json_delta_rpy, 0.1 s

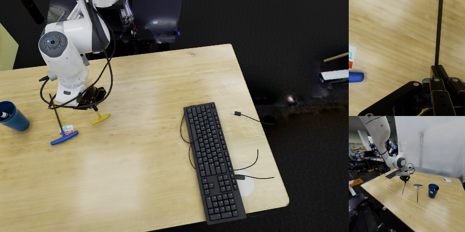R 569 17 65, -3 -1 -100, -51 86 1, 4. Camera 995 311 820, -45 1 -89, 2 100 1

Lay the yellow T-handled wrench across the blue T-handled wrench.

{"arm": {"position": {"x": 1.6, "y": -13.6, "z": -0.4}, "grip": 0.00}}
